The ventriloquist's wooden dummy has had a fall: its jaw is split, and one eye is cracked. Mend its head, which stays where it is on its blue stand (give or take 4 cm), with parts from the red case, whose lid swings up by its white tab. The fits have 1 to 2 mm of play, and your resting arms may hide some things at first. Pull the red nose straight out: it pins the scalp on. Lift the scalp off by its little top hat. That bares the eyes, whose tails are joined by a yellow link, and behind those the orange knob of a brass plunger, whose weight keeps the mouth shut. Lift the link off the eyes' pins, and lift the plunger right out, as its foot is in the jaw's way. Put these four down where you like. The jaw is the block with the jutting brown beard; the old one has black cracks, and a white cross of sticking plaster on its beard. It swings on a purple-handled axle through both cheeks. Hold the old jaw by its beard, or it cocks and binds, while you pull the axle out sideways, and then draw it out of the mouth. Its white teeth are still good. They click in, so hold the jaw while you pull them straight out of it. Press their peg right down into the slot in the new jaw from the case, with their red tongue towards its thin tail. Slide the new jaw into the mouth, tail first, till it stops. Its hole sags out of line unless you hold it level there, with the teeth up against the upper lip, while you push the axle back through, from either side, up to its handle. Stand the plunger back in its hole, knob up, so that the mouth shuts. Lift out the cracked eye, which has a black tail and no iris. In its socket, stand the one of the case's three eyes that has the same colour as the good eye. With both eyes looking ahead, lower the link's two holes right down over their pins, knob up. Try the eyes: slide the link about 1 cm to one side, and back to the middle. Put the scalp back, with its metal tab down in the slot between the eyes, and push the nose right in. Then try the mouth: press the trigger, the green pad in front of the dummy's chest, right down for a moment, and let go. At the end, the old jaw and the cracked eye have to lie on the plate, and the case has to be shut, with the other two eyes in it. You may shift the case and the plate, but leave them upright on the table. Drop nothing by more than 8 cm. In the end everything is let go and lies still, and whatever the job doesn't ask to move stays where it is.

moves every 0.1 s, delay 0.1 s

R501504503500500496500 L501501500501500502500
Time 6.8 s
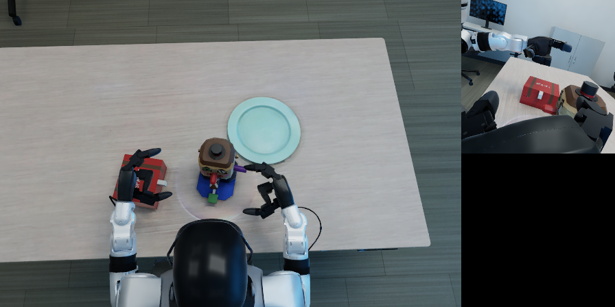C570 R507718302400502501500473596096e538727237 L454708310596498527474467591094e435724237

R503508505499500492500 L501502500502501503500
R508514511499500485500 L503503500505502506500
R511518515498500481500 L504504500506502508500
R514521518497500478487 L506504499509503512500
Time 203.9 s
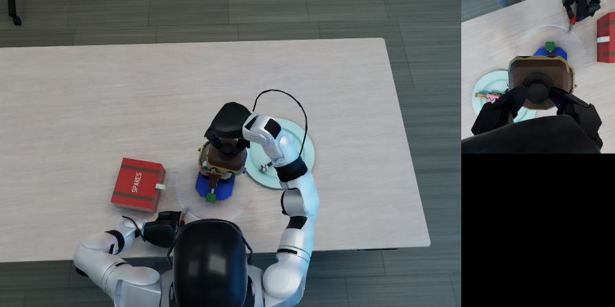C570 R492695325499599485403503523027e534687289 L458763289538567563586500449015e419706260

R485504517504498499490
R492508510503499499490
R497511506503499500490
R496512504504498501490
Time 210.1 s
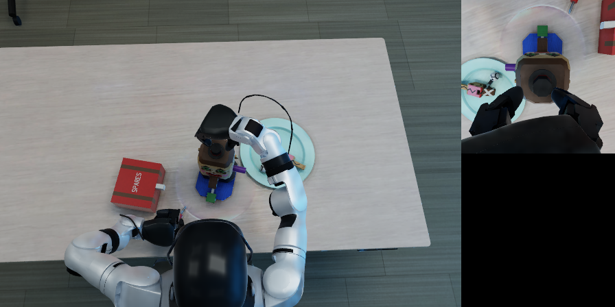C570 R490708329502600491402504520036e532690289 L458758289536569563587500450015e416700260

R531490484500500501506 L503495501
R530490484501499502505 L503495502
R533492484501499502505 L503495502
R536493484501499502505 L503496502
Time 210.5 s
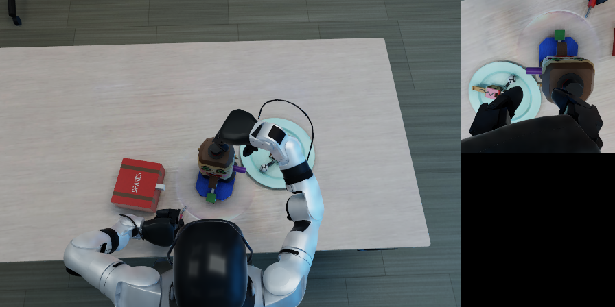C570 R503707324502599490402504521036e541692285 L458758289536569563587500450015e416700260

R524493488501498501505 L503496501
R524495488501499501505 L502497502
R527498488501499501505 L501498501
R529498487501500501505
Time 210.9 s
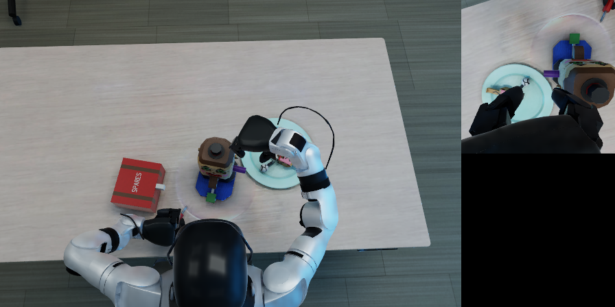C570 R513707320502599490402504521036e549693280 L459757289538568563586499449015e416700260

R522497489501499502505
R517497492501499501505
R514497493501500501505
R513497493501500501505 Le502498505
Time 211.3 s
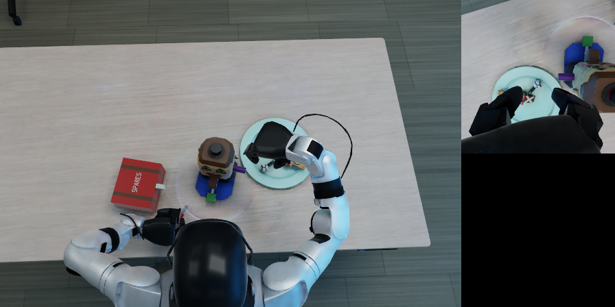C570 R520706317501600490402503520036e554693276 L459757289538567564586499449015e416700261

R512498493500500501505 Le502498505
R510498495500500501505
R509498495500500500505 L500502499
R509498495500501500505
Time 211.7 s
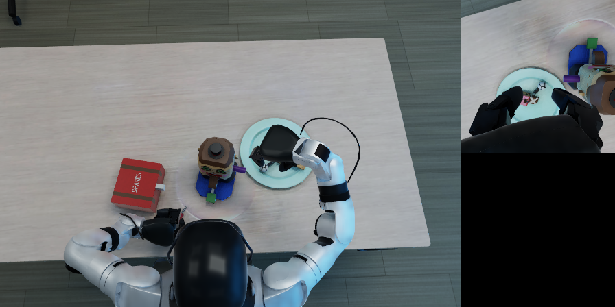C570 R523706315500600490402502519036e556693274 L459757289538567564586500449015e416699261

R510498495501501500505
R508498496501501500505
R505498498501500501505
R503498499500500501505
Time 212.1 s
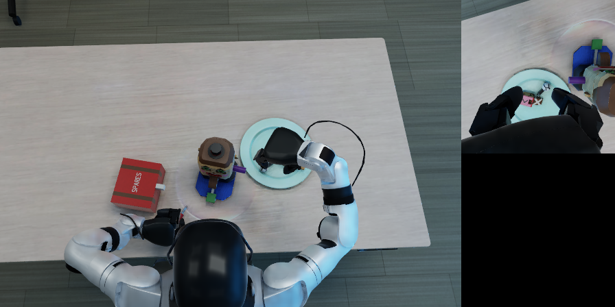C570 R525706314501600491402503519036e557693273 L459757289538568563586500449015e416699262

R503498500500501501505
R502498500500501501505
R502498500500501500505
R502499500500501500505
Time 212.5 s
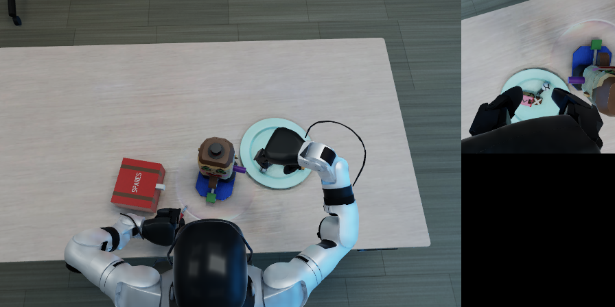C570 R525706314500600491402502519036e557693273 L459757289538567563586500449015e416699262

R502500499500500500505
R501500499500500500505
R501500500500500500505
R500500500500500500505
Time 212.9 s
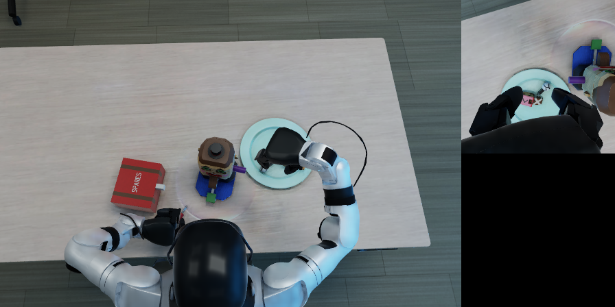C570 R525706314500600491402502520036e557693273 L459757289538567563586500449015e416699262

R500500500500500500505
R500500500500500500505 L507494502500497500490
R500500500500500500505 L513488505500494500490
R500500500500500500505 L526476506499490499490
R500500500500500500505 L534469506498487500490
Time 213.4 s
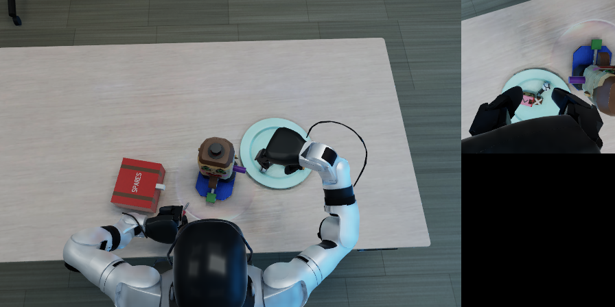C570 R525706314500600491402502520036e557693273 L462753292532567567590500456015e416697263

R500500500500500500505 L541462508498485499490
R500500500500500500505 L544460511498484499490
R500500500500500500505 L540463517498485499490
R500500500500500500505 L535468521498485499490
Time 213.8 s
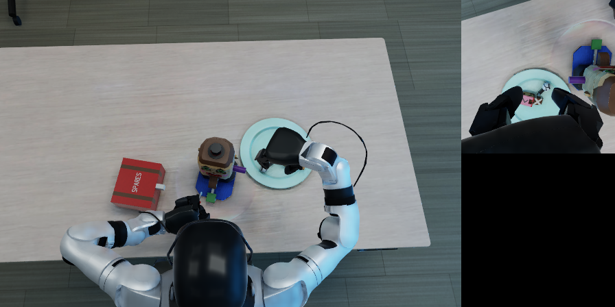C570 R525706314500600491402502520036e557693273 L476740298519568571597500474015e417693267

R500500500500500500505 L522480518499490499490
R500500500500500500505 L511489512499495499490
R500500500500500500505 L504495510
R500500500500500500505 L504495510501499500490
